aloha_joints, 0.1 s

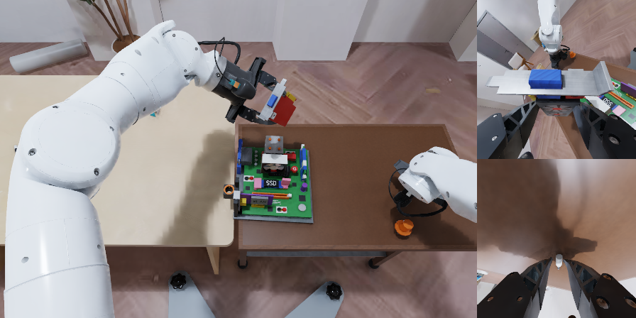R joints -5 -38 -33 -81 -28 9 52, 505 -406 25, 33 -37 -87, 75 66 1, 26. L joints -8 -70 36 -45 -64 -48 -57, 558 5 254, -4 -82 -57, -67 44 -59, 53. Camera 85 64 814, 51 3 -86, 5 -100 0
[-0.146, -1.217, 0.630, -0.778, -1.115, -0.834, -1.001, 0.62, -0.082, -0.657, -0.583, -1.418, -0.495, 0.152, 0.908, 0.31]

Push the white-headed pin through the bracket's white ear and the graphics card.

[-0.146, -1.217, 0.630, -0.778, -1.115, -0.834, -1.001, 0.15, -0.100, -0.669, -0.584, -1.388, -0.491, 0.145, 0.892, 0.32]
